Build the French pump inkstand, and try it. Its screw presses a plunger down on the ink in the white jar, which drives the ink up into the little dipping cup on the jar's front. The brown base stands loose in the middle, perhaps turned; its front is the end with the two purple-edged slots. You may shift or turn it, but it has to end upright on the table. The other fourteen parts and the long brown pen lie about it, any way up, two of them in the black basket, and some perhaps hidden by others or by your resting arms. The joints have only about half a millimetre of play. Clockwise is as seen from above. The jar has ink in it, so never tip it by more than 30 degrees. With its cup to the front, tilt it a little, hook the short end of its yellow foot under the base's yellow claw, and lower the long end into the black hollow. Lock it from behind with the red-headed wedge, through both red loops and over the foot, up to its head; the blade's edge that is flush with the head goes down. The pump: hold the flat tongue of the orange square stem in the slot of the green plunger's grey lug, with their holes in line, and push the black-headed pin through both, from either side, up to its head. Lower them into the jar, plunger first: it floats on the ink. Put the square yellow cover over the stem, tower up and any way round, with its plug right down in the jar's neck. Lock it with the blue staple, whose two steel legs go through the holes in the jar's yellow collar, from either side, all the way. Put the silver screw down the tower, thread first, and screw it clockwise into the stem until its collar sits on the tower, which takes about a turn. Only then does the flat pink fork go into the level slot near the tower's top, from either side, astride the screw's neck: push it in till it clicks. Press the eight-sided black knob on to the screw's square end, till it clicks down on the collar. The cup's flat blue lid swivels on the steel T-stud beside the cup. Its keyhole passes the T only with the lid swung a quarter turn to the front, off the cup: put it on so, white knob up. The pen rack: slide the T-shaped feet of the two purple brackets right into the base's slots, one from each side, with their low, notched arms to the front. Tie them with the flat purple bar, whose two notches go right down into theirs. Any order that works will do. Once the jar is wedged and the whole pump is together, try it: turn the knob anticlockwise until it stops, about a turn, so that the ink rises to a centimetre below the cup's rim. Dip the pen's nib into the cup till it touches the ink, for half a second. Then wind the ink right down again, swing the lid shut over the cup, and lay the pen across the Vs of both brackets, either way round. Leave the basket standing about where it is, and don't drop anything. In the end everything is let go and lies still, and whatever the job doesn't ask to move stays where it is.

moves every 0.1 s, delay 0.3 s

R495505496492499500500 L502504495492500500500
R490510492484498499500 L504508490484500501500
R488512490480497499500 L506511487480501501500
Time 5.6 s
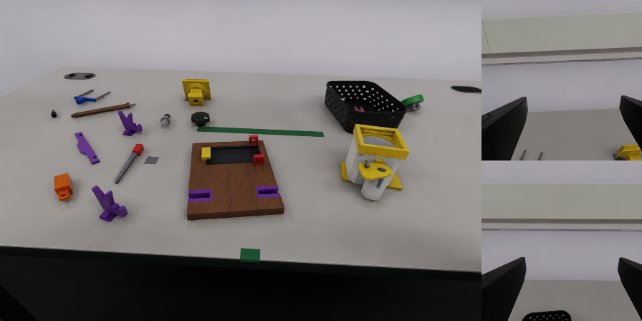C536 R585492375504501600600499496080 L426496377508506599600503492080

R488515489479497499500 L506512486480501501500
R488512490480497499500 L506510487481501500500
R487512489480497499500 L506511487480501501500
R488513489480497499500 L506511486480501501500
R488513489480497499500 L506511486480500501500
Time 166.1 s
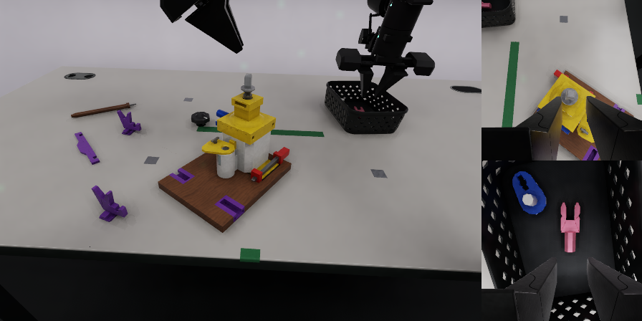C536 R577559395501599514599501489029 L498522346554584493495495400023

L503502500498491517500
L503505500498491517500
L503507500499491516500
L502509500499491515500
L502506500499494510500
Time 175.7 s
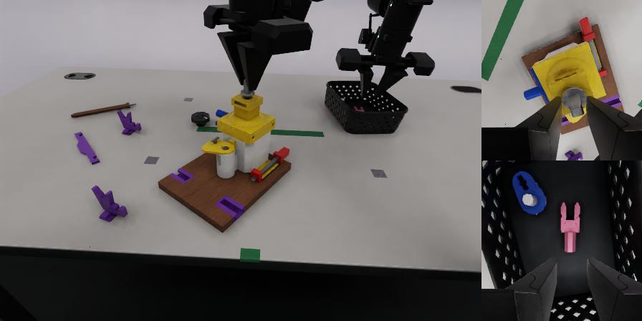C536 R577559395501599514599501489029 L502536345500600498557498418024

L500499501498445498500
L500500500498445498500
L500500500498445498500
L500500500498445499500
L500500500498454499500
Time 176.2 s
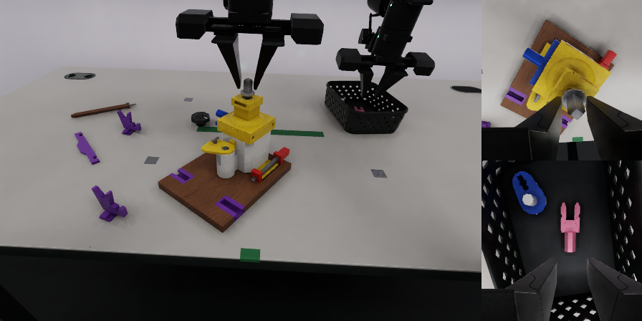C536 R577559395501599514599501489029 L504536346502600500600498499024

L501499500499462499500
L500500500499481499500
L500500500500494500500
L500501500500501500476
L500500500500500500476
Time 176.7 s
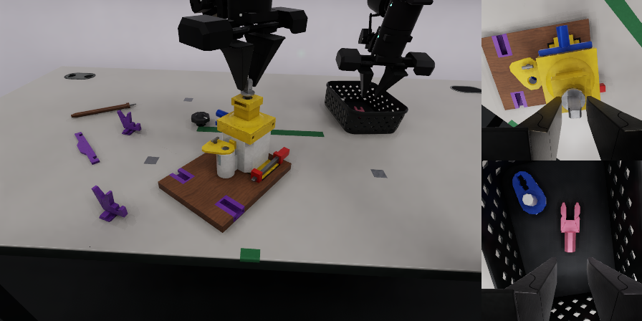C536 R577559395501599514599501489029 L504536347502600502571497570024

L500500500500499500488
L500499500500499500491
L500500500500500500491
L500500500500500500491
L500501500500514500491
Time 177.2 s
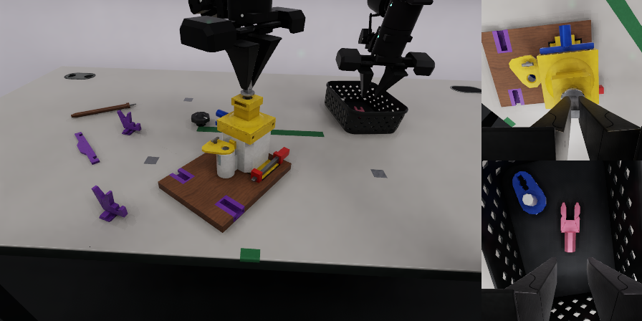C536 R577559395501599514599501489029 L505536347502600502570497572010

L500500500501528501491
L500501500502545501491
L500501500502554502491
L500501500502559502491
L500501499502559502491
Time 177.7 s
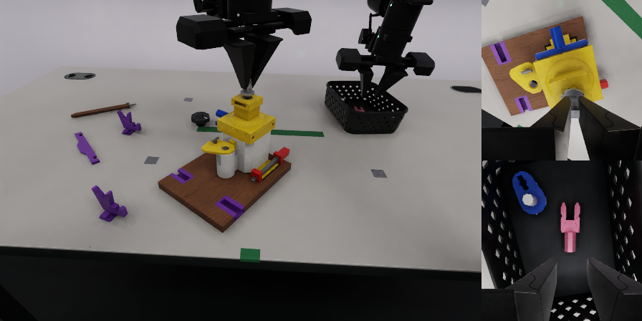C536 R577559395501599514599501489029 L505536347503600501585497552010

L500502500502558502491
L500501500502558502491
L500501500502558502491
L500501500502558502491
L500501500502559502491
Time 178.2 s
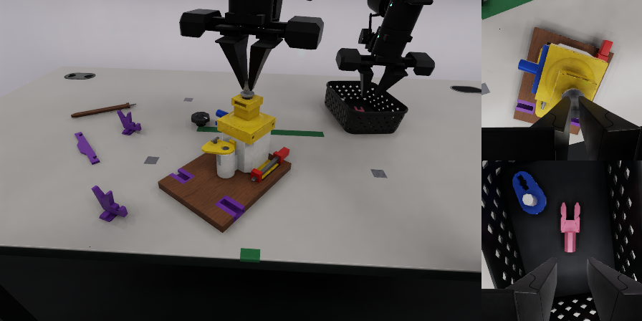C536 R577559395501599514599501489029 L504536345502600499590498456010

L500502500502559502491
L501502499502559502491
L500501499502558502491
L500501500502558502491
L501501500502559501491
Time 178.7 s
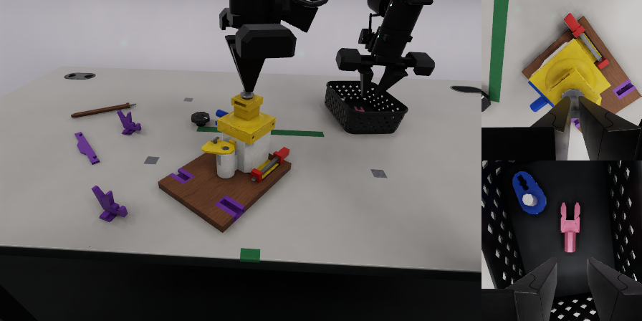C536 R577559395501599514599501489029 L501537345499600498510498401010

L500502500502559502491
L500501500502559502491
L500501500502549502491
L499501500501539501491
L500500500501520500491
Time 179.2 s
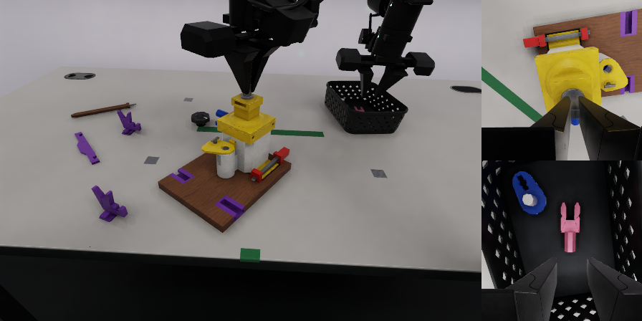C536 R577559395501599514599501489029 L500537347497600500421498439010

L500500500500506500491
hold
hold
hold
hold
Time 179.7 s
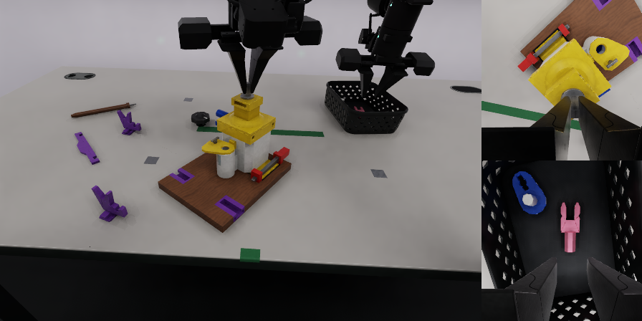C536 R577559395501599514599501489029 L500538348498600501402498480010

L500501499500501500514
L500501500500501500510
L500501500500500500508
hold
hold
hold
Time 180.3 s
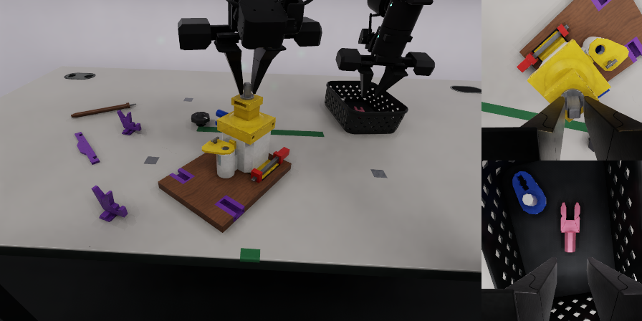C536 R577559395501599514599501489029 L500538348497600501402498480019

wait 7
R500511502
R500519504
R500521503
R500517502
R501513502
R501512502
R501509502
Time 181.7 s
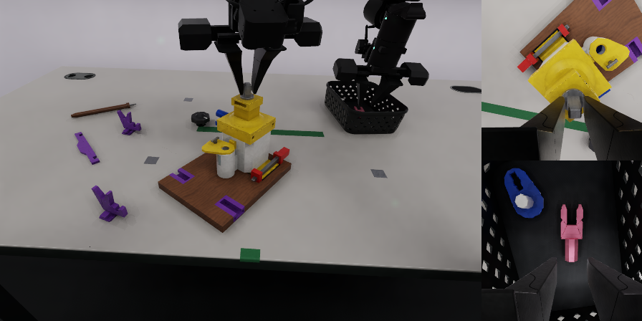C536 R576565396501599514599501489029 L500538348498600501402498480019

R500506501
R500505501
R500505501
R500506501
R500506501
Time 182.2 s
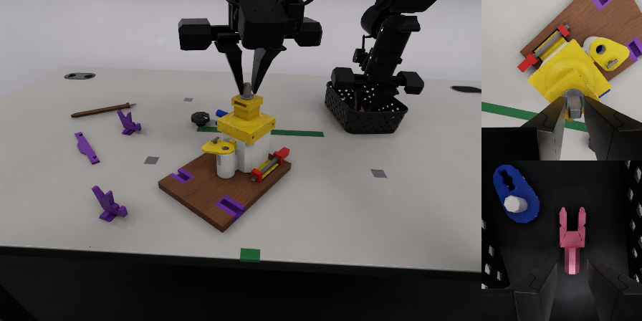C536 R577570397501599514599501489029 L500538348498600501402498480019

R500506501
R500503501
hold
R500499500500500500478
R500499500500500500478
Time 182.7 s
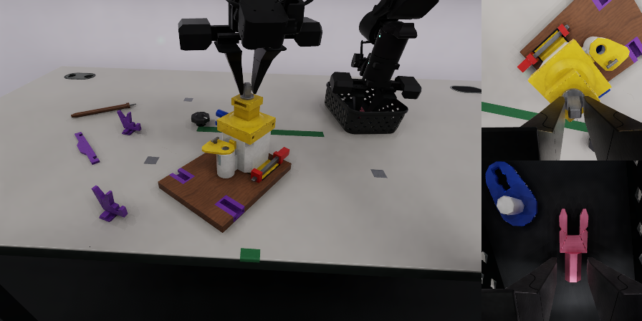C536 R577573397501599514599501489029 L500538348498600501402498480019

R500500500500500500487
R500500500500500500495
R500500500500500500495
R500500500500500500495
hold
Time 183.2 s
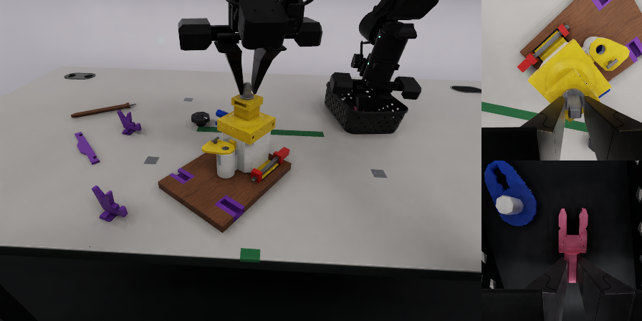C536 R577573397501599514599501489013 L500538348498600501402498480019

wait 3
R500485500 L498487500
R500470500 L497474501
R499462500 L487481508501496501539
R498462496 L477494516502493502539
R494472495500494499490 L472504521503491502527
R490482494500488499490 L472505520503491502508
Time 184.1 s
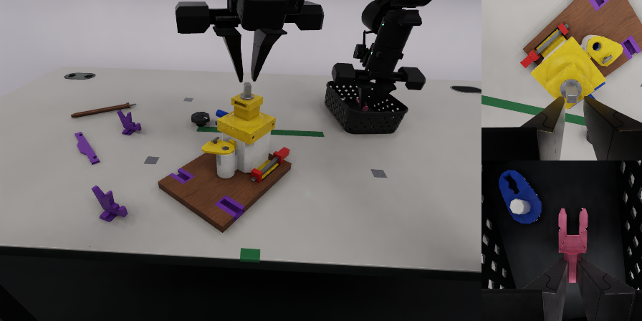C536 R577566397501599514599501489013 L499532348498600501402498479025

R486490492500482499490 L473506519502492502500
R485493491500480500490 L473506520502492502500
R484495490500479500490 L472505521503491502500
R483495489500479500490 L472505521503491502500
R483496489500479499490 L472505521503491501500
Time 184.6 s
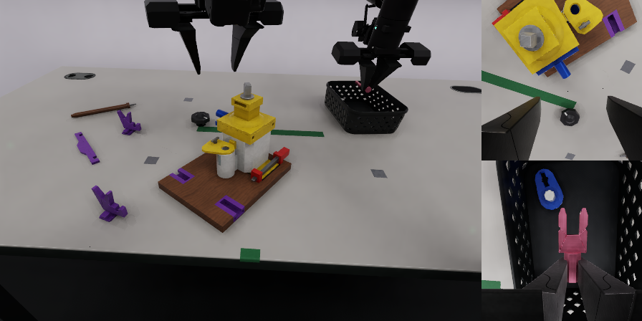C536 R573555395499599514600500507013 L486533358494600505406496465058

R483495489500480499490 L472505520503492501500
R482495489500479500490 L472505520503492502500
R483495489500479500490 L472505520502492502500
R483495489500479499490 L472505520502491502500
R483495489500480499490 L472506520502491502500
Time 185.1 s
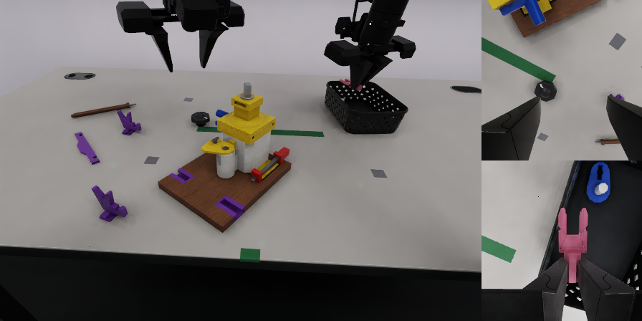C536 R565552390495599512591500541013 L473535368491599509413496452058

R482495488500480500490 L472505520503491502500
R482495489500479500490 L472505520503492502500
R483495489500479499490 L472506520502492502500
R483495489500479499490 L472505520502492502500
R482495489500479500490 L472504521503491501500
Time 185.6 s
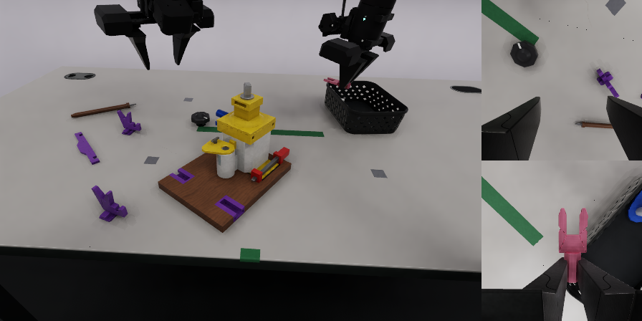C536 R556549385490599510571500571013 L459537377486598512421496439058

R482494489500480500490 L473505520503491501500
R483495489500480500490 L472505520503491502500
R483494490501479500490 L472505521503492502500
R482494490501479500490 L473505520502492502500
R483494489500479499490 L474505519502492502500
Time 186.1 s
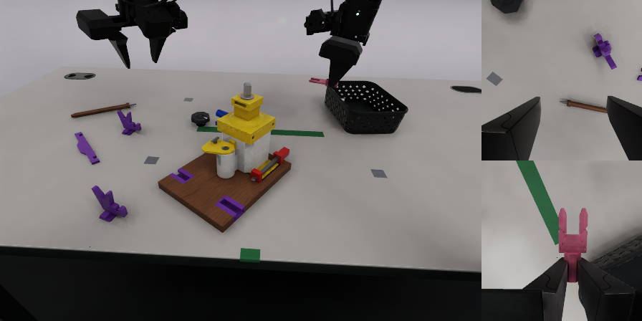C536 R548547381488599505544500590013 L447540386482598513429497429058

R483494489500479499490 L484503511502495501500
R483495489500479500490 L494501504
R483495489500480500490
R483495490500480500490
R483494490501479499490
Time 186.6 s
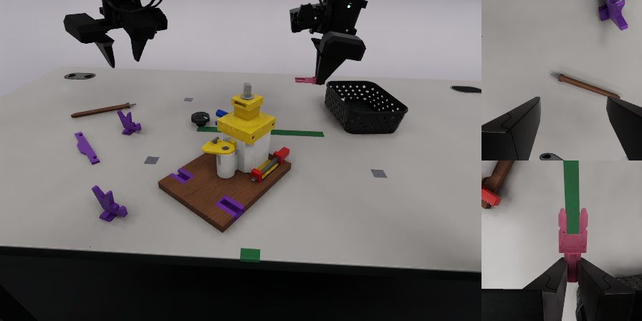C536 R539544376487599500506500600013 L435542395477596515439498421058

R482495489501479499490
R482494489500479500490
R483495490500479500490
R483495489500479500490
R483495490500480500490
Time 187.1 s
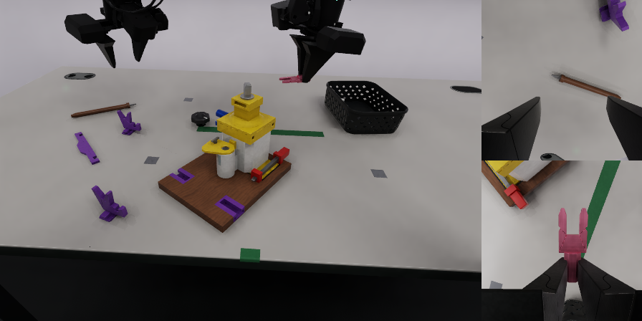C536 R529541371488599496470500595013 L435542395478596515439498421058

R483495489500480499490
R483494489500479499490
R485496490501479500490
R486498491501481500490
R492500494500488500490
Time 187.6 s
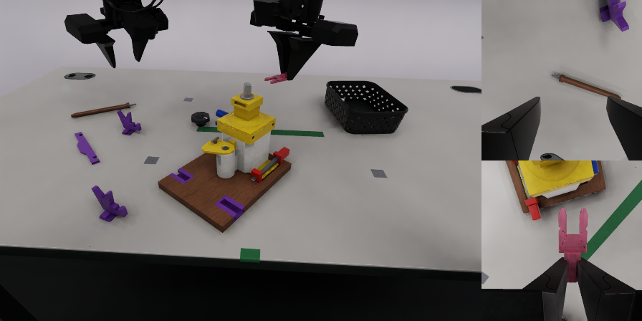C536 R520539367490599492439500579013 L435542395478596515439498421058

R495503497500495500490
R498506498
R498508497499499500490
R497506498
R498506499
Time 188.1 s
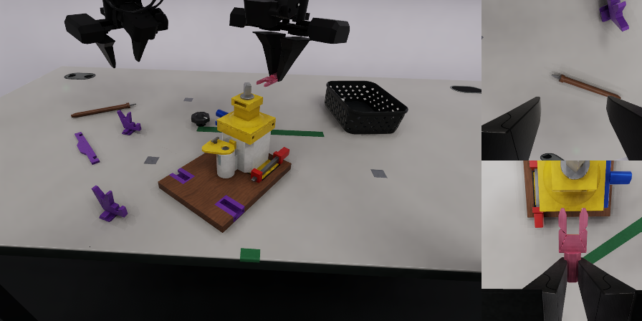C536 R516538363492599490423500563013 L435542395478596515439498421058

R499506499
R498506498500499499490
R498504498
R499502499
hold
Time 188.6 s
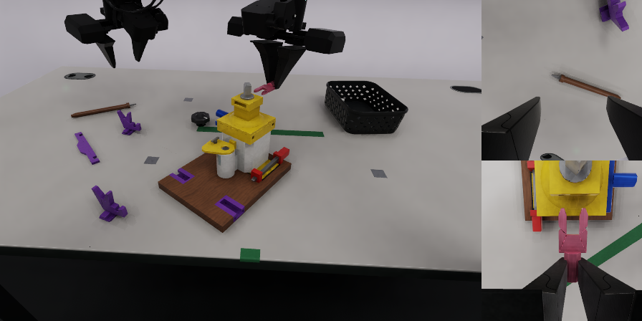C536 R515541362492599489422500563013 L435542395478596515439498421058

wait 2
R499501499
R498502499500500501490
R498501498
R498500497
R497499495
R496500495
